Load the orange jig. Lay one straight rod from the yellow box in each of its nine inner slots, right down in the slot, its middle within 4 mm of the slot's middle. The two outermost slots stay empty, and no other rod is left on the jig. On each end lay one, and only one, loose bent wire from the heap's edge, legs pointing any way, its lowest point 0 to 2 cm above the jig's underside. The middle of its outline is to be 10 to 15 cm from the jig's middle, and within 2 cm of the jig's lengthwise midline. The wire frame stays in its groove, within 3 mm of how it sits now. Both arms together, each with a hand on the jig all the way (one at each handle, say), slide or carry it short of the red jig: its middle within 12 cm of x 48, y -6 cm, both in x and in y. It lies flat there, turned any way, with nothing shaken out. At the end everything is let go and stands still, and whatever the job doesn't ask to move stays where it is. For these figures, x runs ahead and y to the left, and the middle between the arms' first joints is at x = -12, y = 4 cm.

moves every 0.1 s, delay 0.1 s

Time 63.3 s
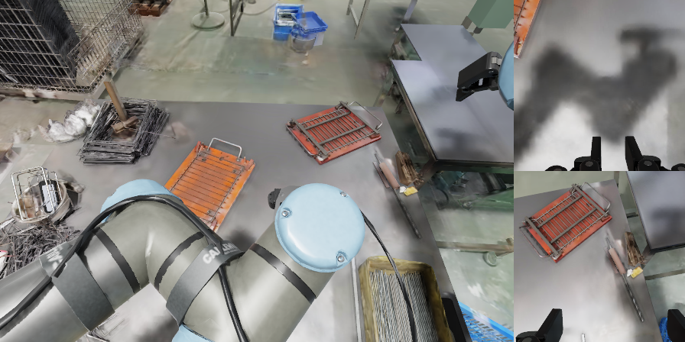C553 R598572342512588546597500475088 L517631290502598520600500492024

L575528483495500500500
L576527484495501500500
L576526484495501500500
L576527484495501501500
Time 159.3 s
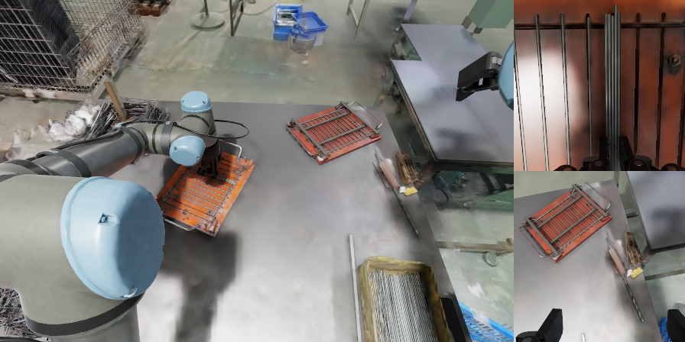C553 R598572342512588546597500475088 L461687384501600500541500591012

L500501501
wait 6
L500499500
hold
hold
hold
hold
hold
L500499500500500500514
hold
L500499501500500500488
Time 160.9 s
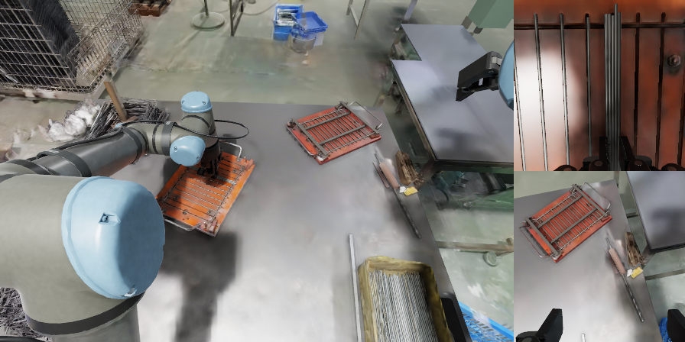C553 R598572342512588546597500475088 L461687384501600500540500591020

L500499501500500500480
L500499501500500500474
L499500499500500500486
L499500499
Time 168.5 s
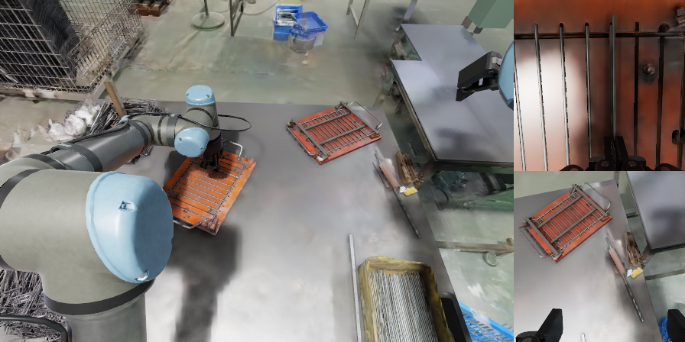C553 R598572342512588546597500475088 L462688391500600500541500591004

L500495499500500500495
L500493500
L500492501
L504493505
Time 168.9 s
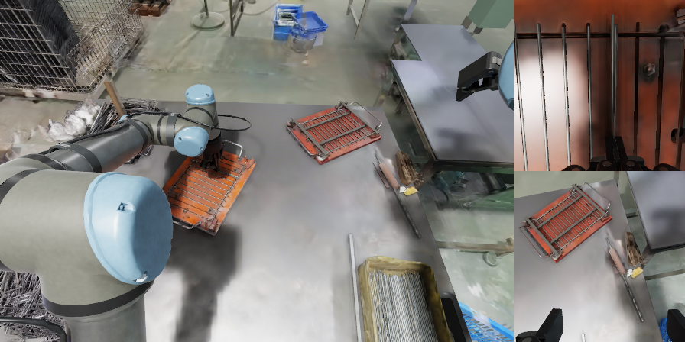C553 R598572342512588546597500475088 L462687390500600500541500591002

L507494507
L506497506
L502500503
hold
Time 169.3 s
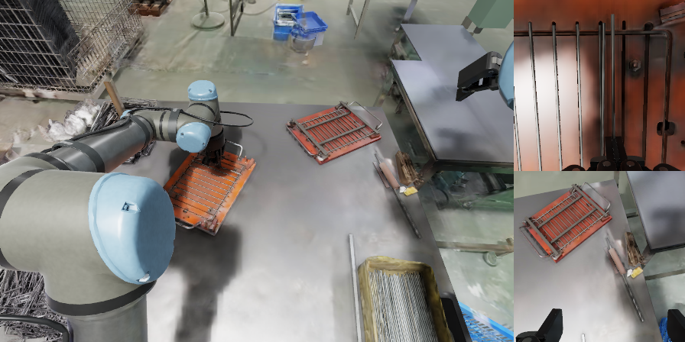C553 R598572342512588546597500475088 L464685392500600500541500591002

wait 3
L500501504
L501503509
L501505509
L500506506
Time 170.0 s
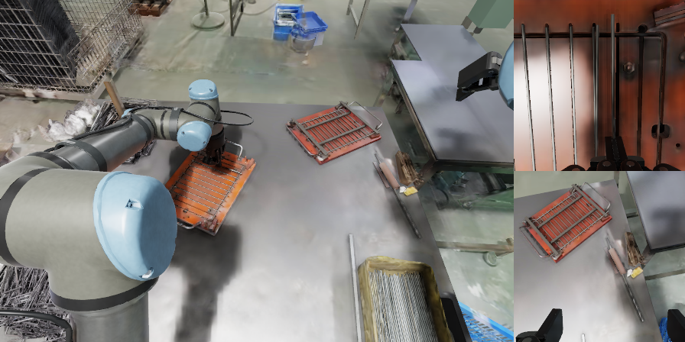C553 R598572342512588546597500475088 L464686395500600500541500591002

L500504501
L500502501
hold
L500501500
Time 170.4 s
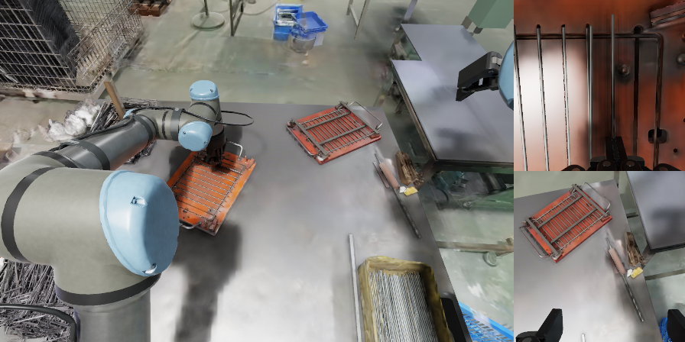C553 R598572342512588546597500475088 L464687395500600500541500591002

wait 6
L500501500
L500501500
hold
hold
hold
hold
L500501500500500500514
L500501500
L500501500
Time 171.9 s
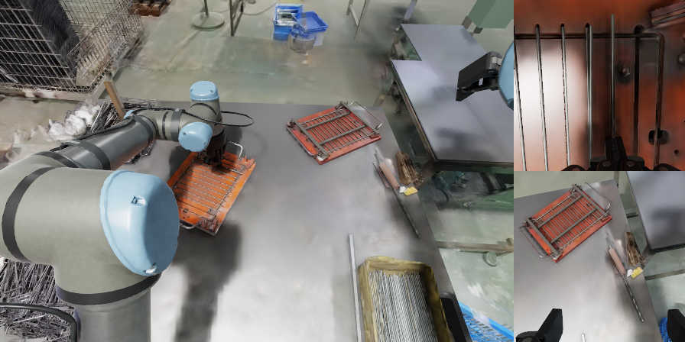C553 R598572342512588546597500475088 L464687395500600500541500591013

L500501500500500500492
L500501500500500500484
L500500500500500500484
L500500500500500500494
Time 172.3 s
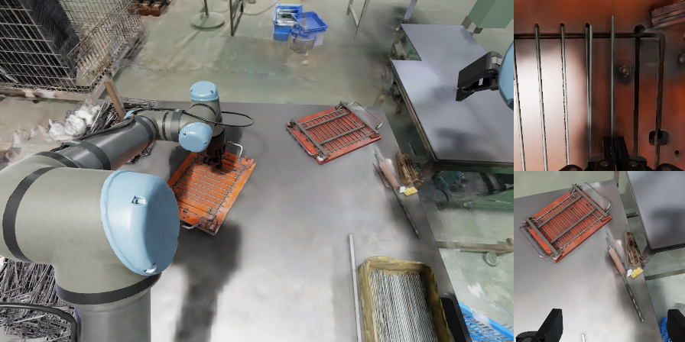C553 R598572342512588546597500475088 L464688395500600500541500591002

hold
L500498500
L500496500
L499494499
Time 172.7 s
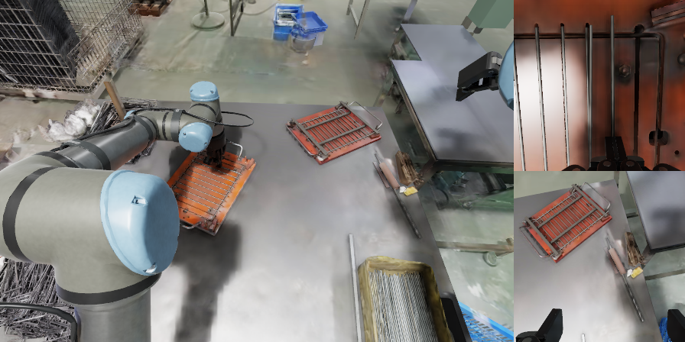C553 R598572342512588546597500475088 L464688395500600500541500591002

L499491499
L499491495
L499494491
L499497493
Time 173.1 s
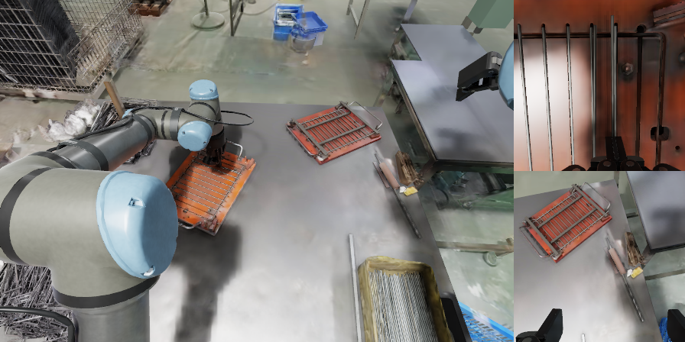C553 R598572342512588546597500475088 L464686393500600500541500591002

L500497498
L500497501
L500497501
L500498500
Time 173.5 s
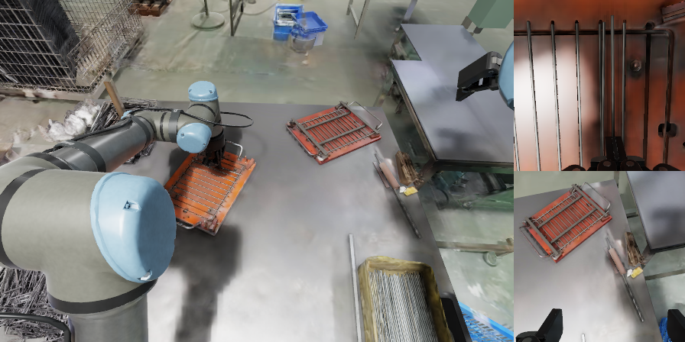C553 R598572342512588546597500475088 L464686392500600500541500591002

hold
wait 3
L500501497
L499502494
L499504494
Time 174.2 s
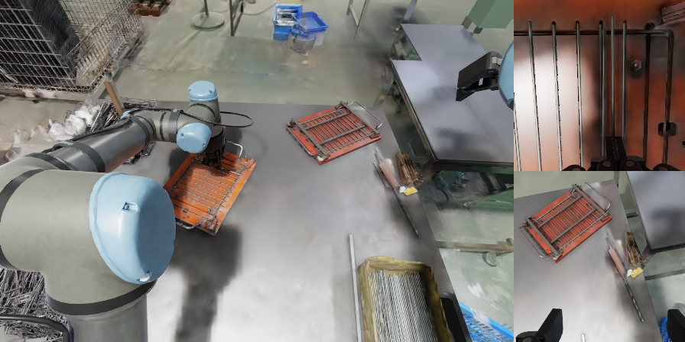C553 R598572342512588546597500475088 L464685392500600500541500591002

L500505497
L500504500
L500502500
L500503499499501500514
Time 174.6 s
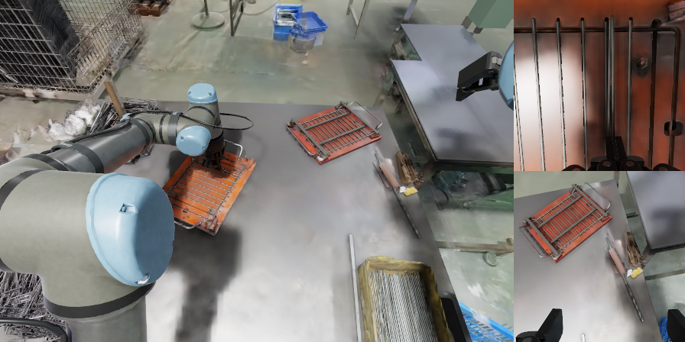C553 R598572342512588546597500475088 L464686391500600500541500591002

L500502499499501500511
L500502499499500500511
hold
hold
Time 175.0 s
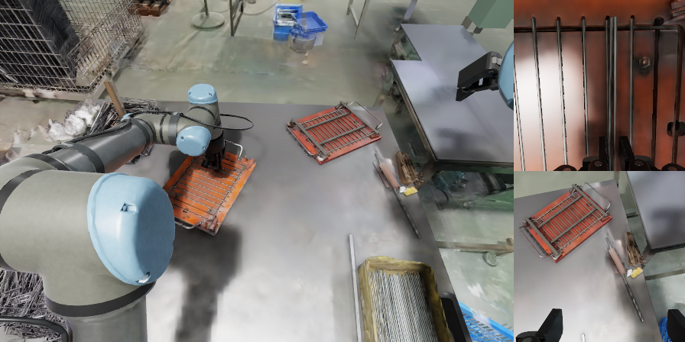C553 R598572342512588546597500475088 L464687391500600500541500591012

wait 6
L500501500
hold
L500502501
hold
L500502501
hold
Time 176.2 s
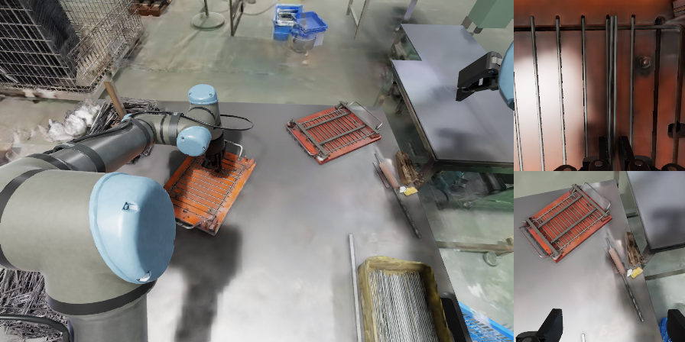C553 R598572342512588546597500475088 L464687391500600499541501591012

L500501500
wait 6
L500501500500501500487
L500500500500501500487
L500500500500501500488
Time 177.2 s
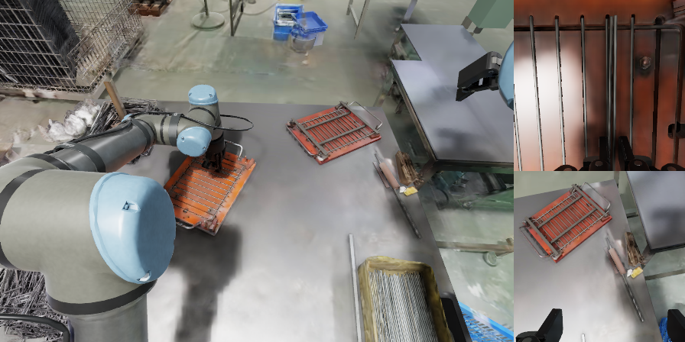C553 R598572342512588546597500475088 L464688391500600499542501591008

L500500500500500500495
L500500500500500500495
L500500500500500500495
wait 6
L500499500
L500497500
L500494500
L500491501
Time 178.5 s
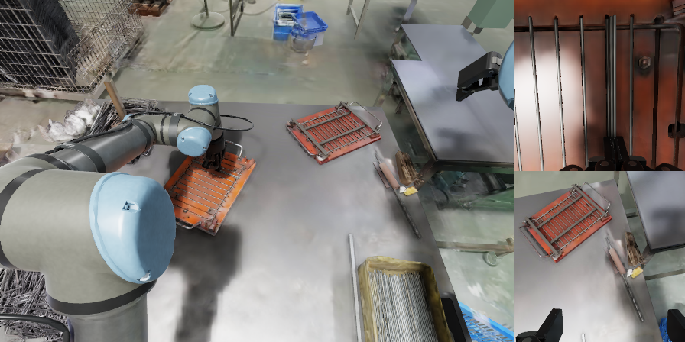C553 R598572342512588546597500475088 L464688391500600499542501591004

L501491505
L502493507
L502496506
L502499502
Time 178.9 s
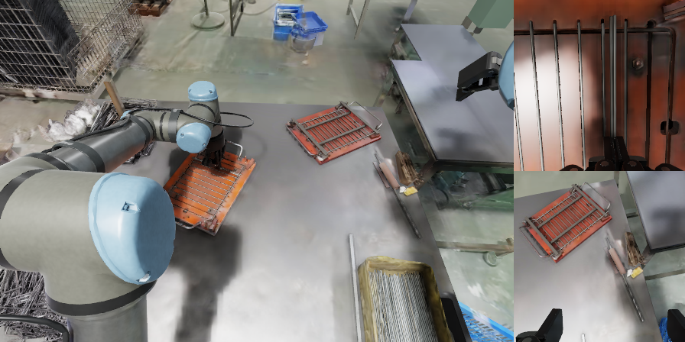C553 R598572342512588546597500475088 L464685392500600499542501591004

hold
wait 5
L500493500
L500486500
L504468496501501500495
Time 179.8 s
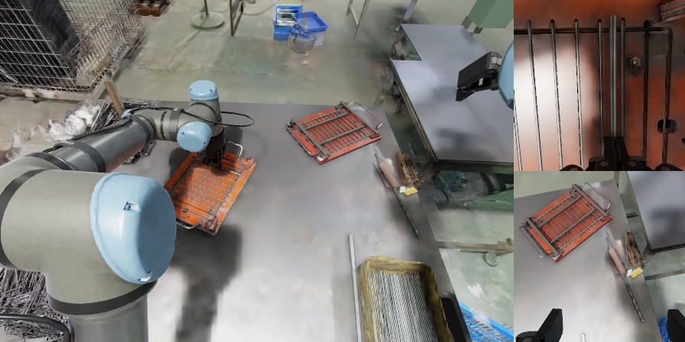C553 R598572342512588546597500475088 L464684392500600499542501591004

L508454493501502500495
L523453478501506500495
L534462466500510500495
L549478451501514500495
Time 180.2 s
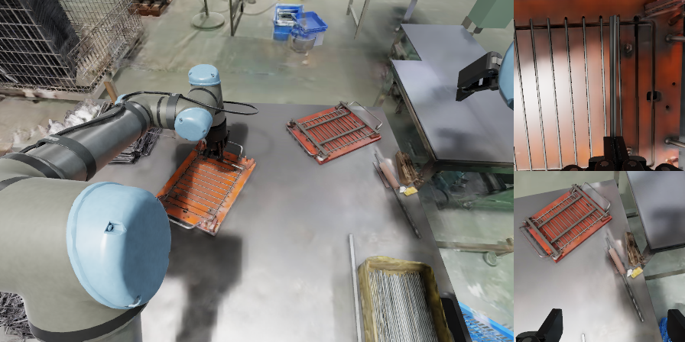C553 R598572342512588546597500475088 L472669386500600500548500588004

L554487445501516500495
L559494441501517500495
L557494442500517500495
L557495442500517500495
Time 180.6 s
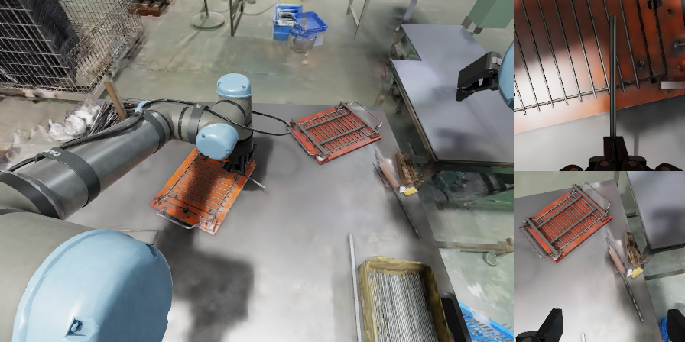C553 R598572342512588546597500475088 L492666366500600500565500576004

L557495442501517500495
L558494441501517500495
L558494441501517500495
L558495442501517500495
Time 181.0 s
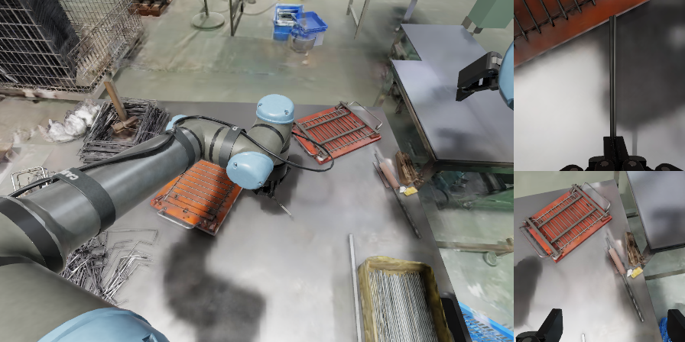C553 R598572342512588546597500475088 L514664345500600501579499561004

L558495442501517501495
L558495442501517501495
L557494442501517501495
L557494442501517500495
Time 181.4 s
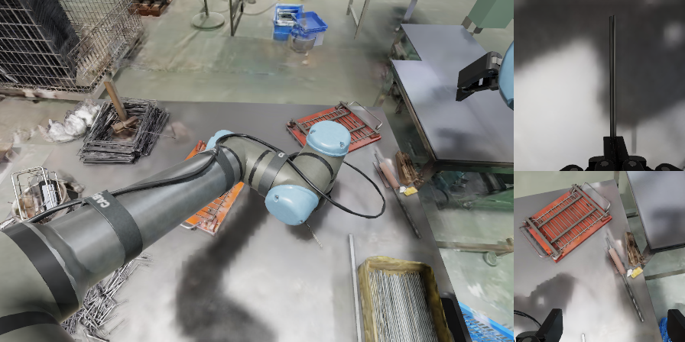C553 R598572342512588546597500475088 L536663325500600502590500543004

L557494443500517500495
L557495443500517500495
L558496442500517500495
L558496442501517500495
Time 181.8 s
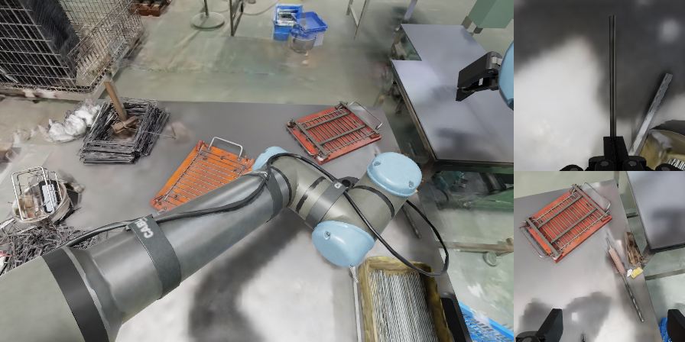C553 R598572342512588546597500475088 L555661307500600502597499525004

L558496442501517500495
L557496442501516500495
L557497442500516501495
L549505451500514501495
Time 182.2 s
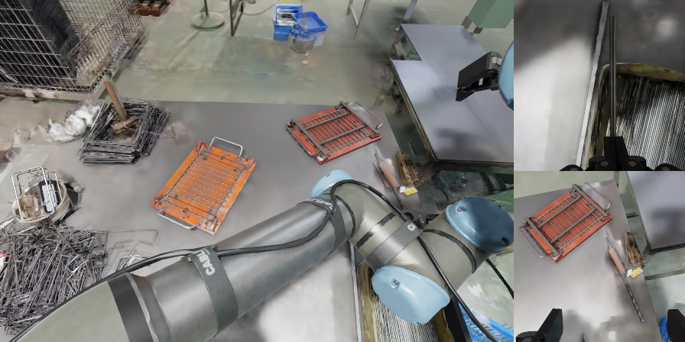C553 R598572342512588546597500475088 L579659284501600503600499502004

L541513460500512500495
L523535477500507500495
L514548488501504500495
L503553498
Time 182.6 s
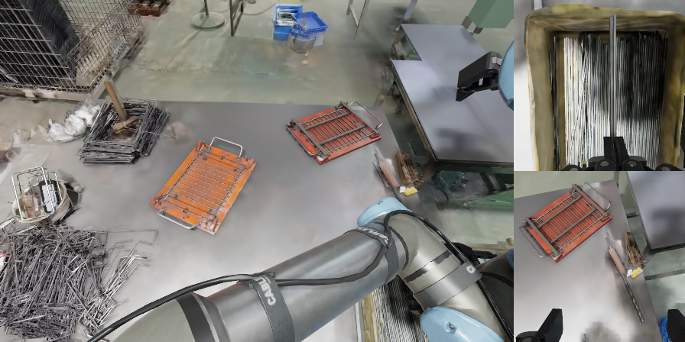C553 R598572342512588546597500475088 L590669274501600502600500491004

L500547499
L499532500
L499522500
L499509500
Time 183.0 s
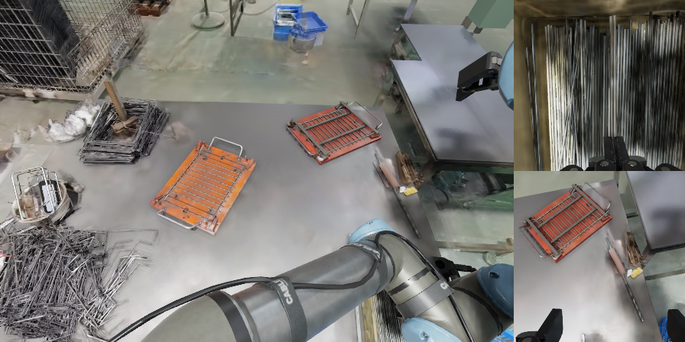C553 R598572342512588546597500475088 L591682273500600503600500490004

L499505500
hold
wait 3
L499506501
L498511501
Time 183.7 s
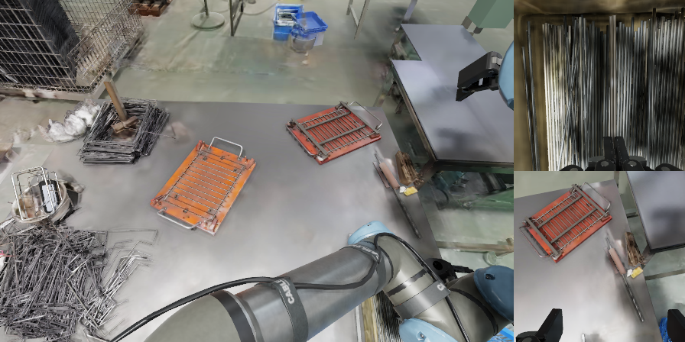C553 R598572342512588546597500475088 L591683273500600503600500490004

L498516501
L498516501
L499513501
L499509501
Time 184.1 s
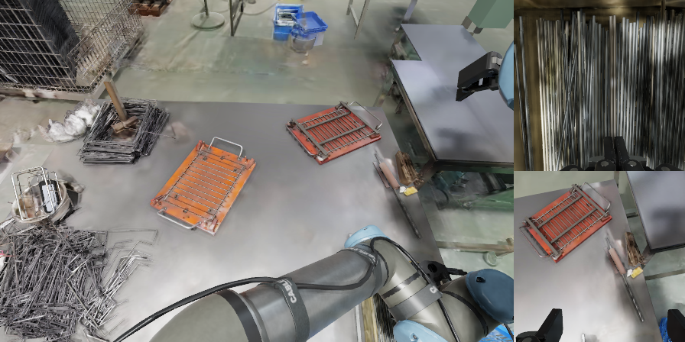C553 R598572342512588546597500475088 L590689273500600503600500490004

L499505501
L499503501
hold
hold
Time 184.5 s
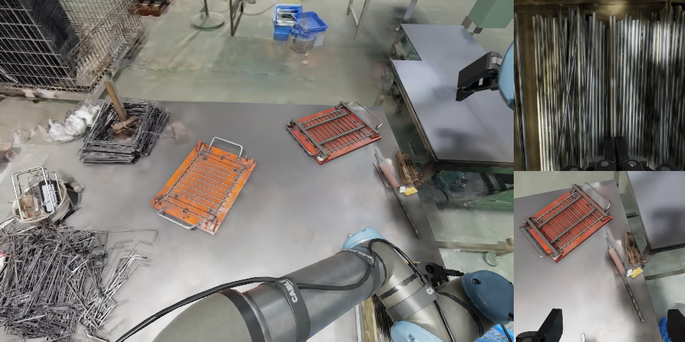C553 R598572342512588546597500475088 L590690273500600503600500490004

hold
hold
L499500501500500500514
L499500500500500500508
L500497500500500500508
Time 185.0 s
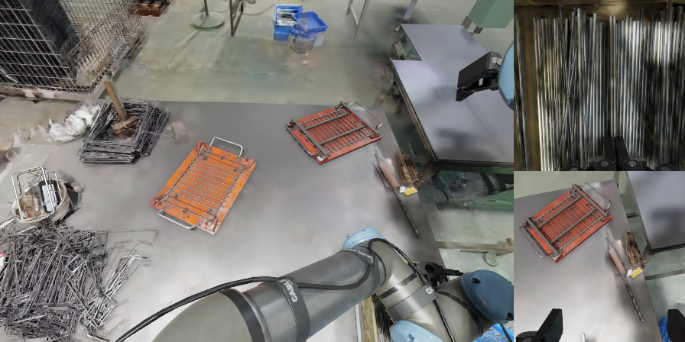C553 R598572342512588546597500475088 L590690273500600503600500490009

L500493500
L501483500
L501475500
L501480500
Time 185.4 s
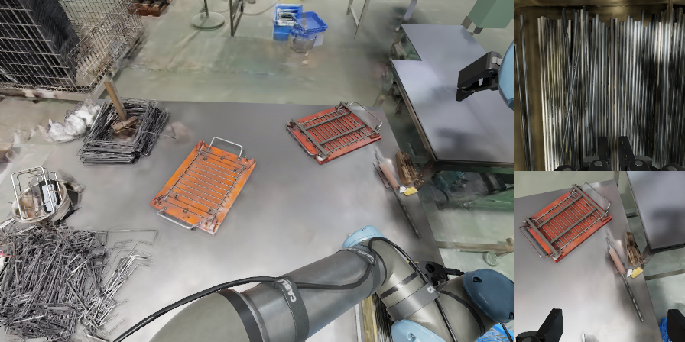C553 R598572342512588546597500475088 L590687273500600503600500490012

L501490500
L501497500
L501497500
L500498500
L501498500
L501498500
hold
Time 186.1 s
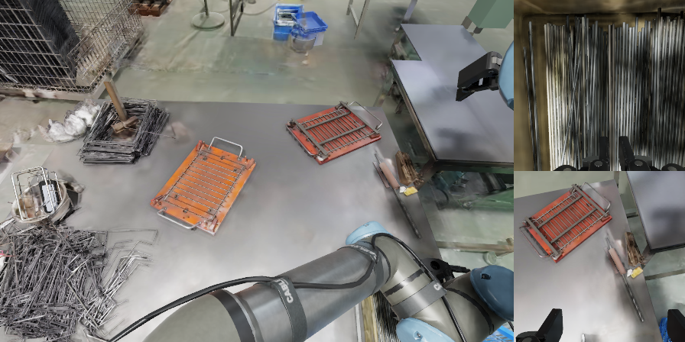C553 R598572342512588546597500475088 L590684274500600503600500490012

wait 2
L500493500
L500486500
L500468500
L500455500
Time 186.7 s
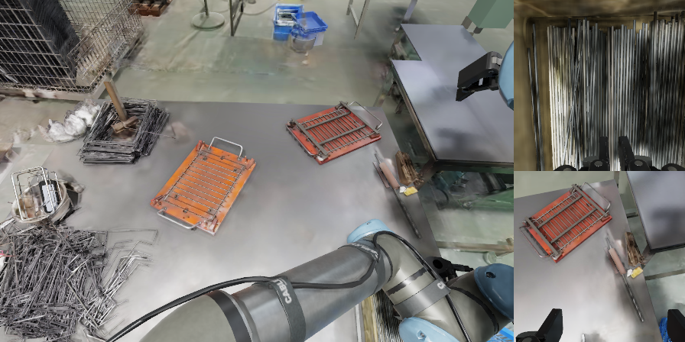C553 R598572342512588546597500475088 L590680273500600503600500490012

L495446502500499500500
L490448504500497500500
L471463511499492499500
L456478517499487499500
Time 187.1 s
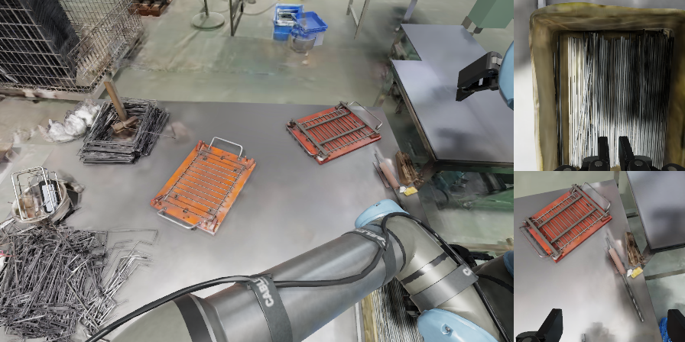C553 R598572342512588546597500475088 L586661275500600503600500494012

L437495524499483500500
L430501527500481500500
L424505529500479500500
L424504528500479499500
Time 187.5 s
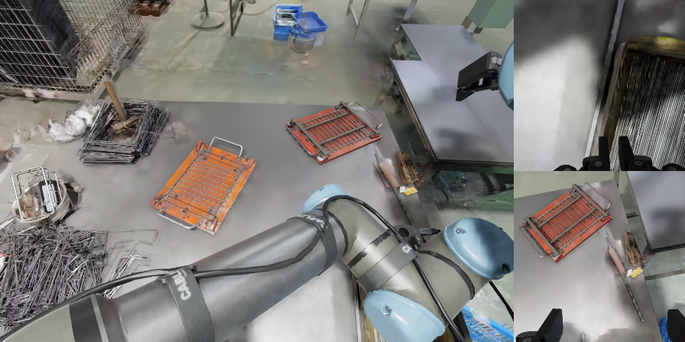C553 R598572342512588546597500475088 L562660283500600503599499517012

L425504528499479500500
L425504527499479500500
L425505528499479500500
L425505528500479499500
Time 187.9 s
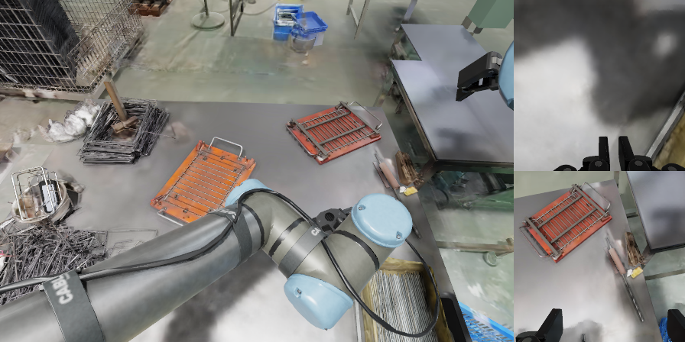C553 R598572342512588546597500475088 L538661291500600502592500539012

L425504529500479499500
L425504528500479500500
L424504527499479500500
L424505527499479500500
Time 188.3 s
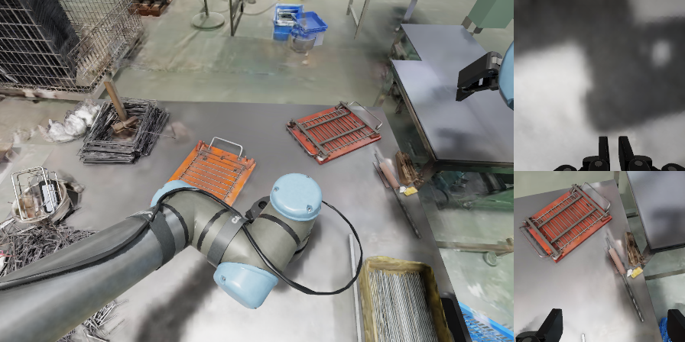C553 R598572342512588546597500475088 L510662301500600502578499562012

L424505527500479499500
L425505528500479499500
L424504528500479499500
L424505528499479500500
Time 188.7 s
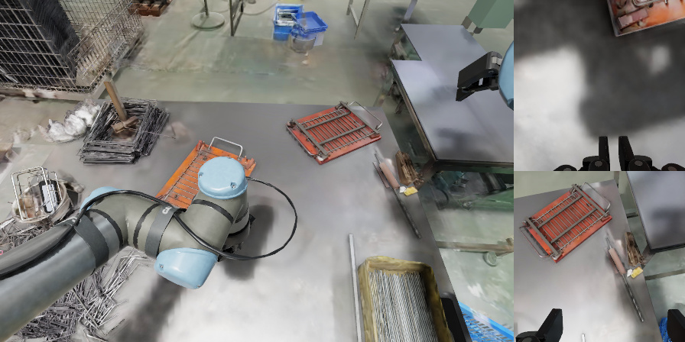C553 R598572342512588546597500475088 L479663311500600502557499582012

L424505527499479500500
L425506527499480500500
L425505527500479500500
L426504527500479499500
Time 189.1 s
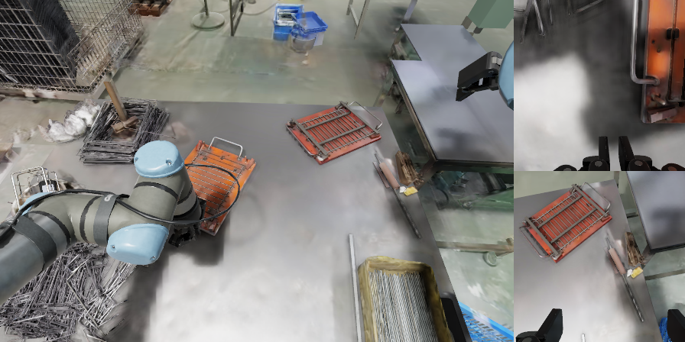C553 R598572342512588546597500475088 L455664320500600501536499593012

L425504527500479499500
L425505528499480499500
L433505525499482500500
L442504521499484500500
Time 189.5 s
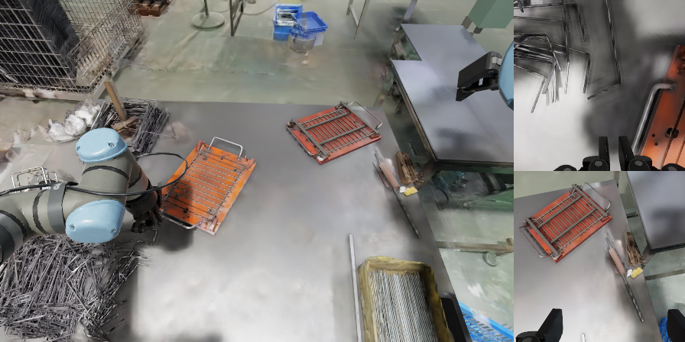C553 R598572342512588546597500475088 L428666329500600501511499599012

L460503514500489500500
L473502510500493500500
L489502505500497500500
L495501502
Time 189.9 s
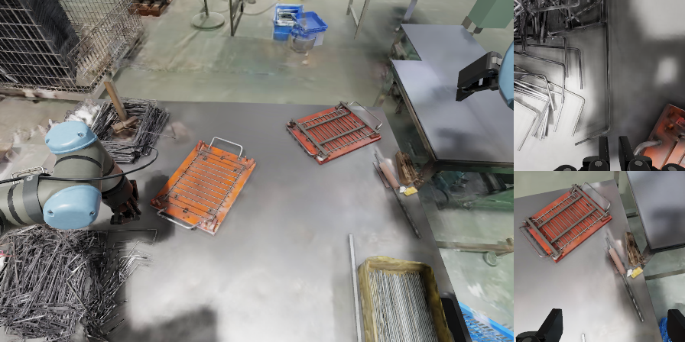C553 R598572342512588546597500475088 L413666334500600501498499600012

hold
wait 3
L495506500
L492511500
L481524500
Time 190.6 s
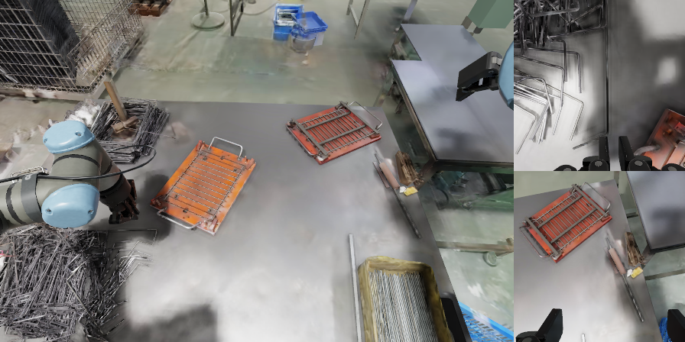C553 R598572342512588546597500475088 L412668334500600501497499600012

L474533500
L467543500
L466545500
L476539499
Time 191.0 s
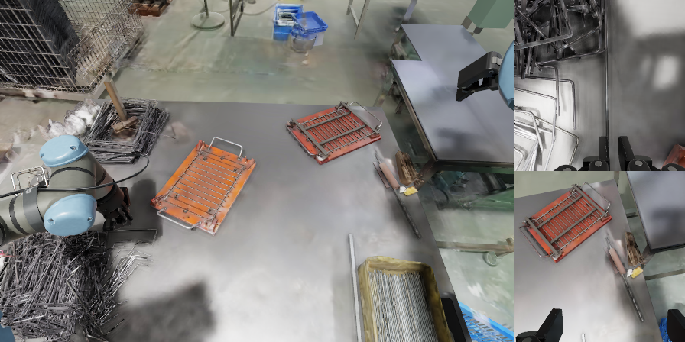C553 R598572342512588546597500475088 L401681334500600501497499600012

L486531499
L497519499
L499513499
L501506498
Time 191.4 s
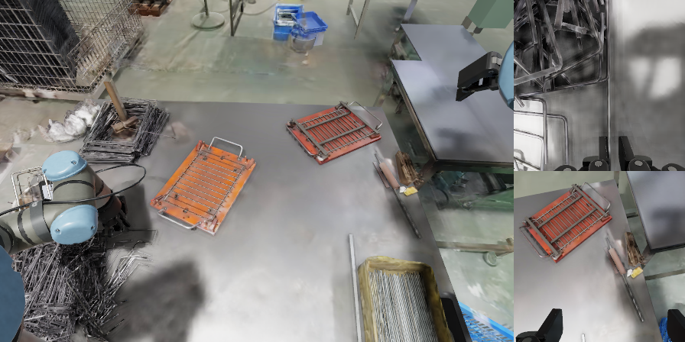C553 R598572342512588546597500475088 L398689334500600501497499600012

L501504498
L500503499
L500502499
L500502499
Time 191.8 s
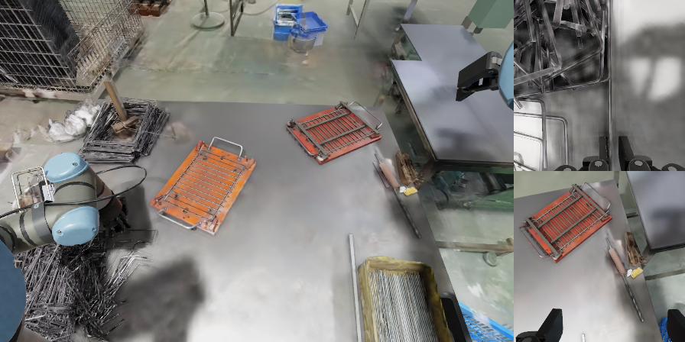C553 R598572342512588546597500475088 L398690334500600500497500600012

hold
hold
hold
hold
hold
L500501500
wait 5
L500501500
L500502500
hold
hold
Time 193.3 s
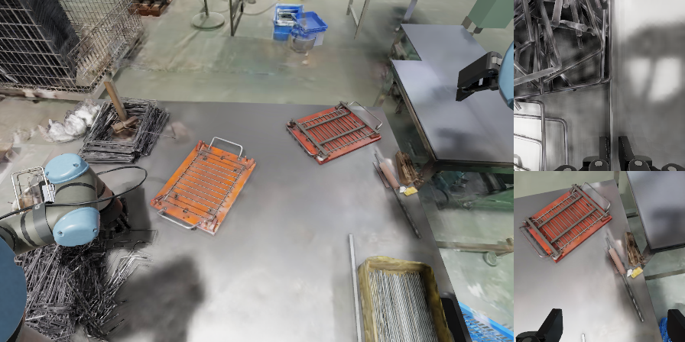C553 R598572342512588546597500475088 L398690334500600501497499600012

L500500500
L500500500
hold
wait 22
L500500500500500500487
